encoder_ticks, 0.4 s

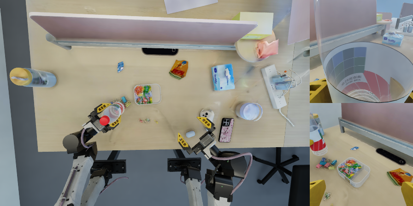R joints -14 57 41 -10 -51 -22, 312 -171 259, 73 63 -27, 66 -75 1, 94. L joints 9 90 28 56 59 5, 366 147 183, 64 -76 -6, -77 -64 1, 61. Camera 459 1 762, -10 -6 -99, 1 -100 6
1894,2699,2512,1938,1464,1799,94,2155,3074,2367,2683,2722,2102,61

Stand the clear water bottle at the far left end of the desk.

1785,2620,2461,1880,1602,1836,51,2275,3054,2325,2721,2679,2090,54
